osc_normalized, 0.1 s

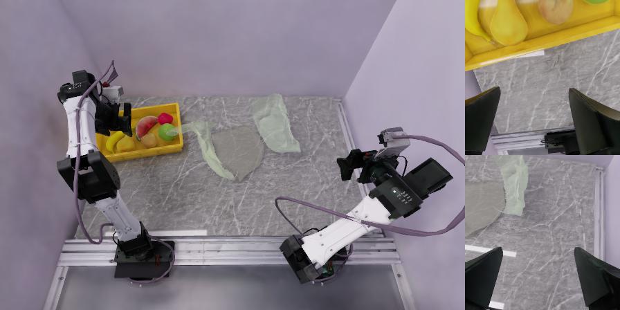R 187 -349 345, 94 16 -31, 17 -99 2, 84. L 376 411 211, 37 -9 -93, -6 -100 7, 82. Camera -177 8 952, 52 -1 -85, -1 -100 1

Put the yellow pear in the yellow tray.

[0.000, 0.000, 0.000, 0.000, 0.000, 0.000, -0.97, 0.000, 0.000, 0.000, 0.000, 0.000, 0.000, -0.90]
